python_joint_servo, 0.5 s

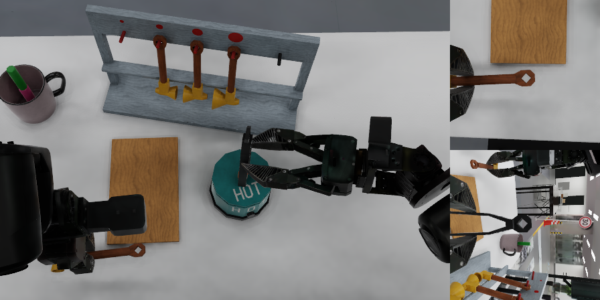R joints -26 -50 46 -89 -43 -9 47, 450 -65 167, 21 96 -20, 98 -21 0, 33. L joints -81 54 -101 -130 44 74 -24, 317 201 57, -1 -4 -100, -100 -10 1, 13. Camera 147 2 865, 41 -4 -91, -2 -100 3
right.servo_j([-0.447, -0.868, 0.806, -1.558, -0.742, -0.163, 0.825])
right.gripper.move(0.033)
left.servo_j([-1.408, 0.951, -1.766, -2.263, 0.775, 1.300, -0.417])
left.gripper.move(0.013)

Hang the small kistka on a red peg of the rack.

right.gripper.move(0.030)
left.servo_j([-1.233, 1.114, -1.542, -2.237, 0.930, 1.109, -0.124])
left.gripper.move(0.000)
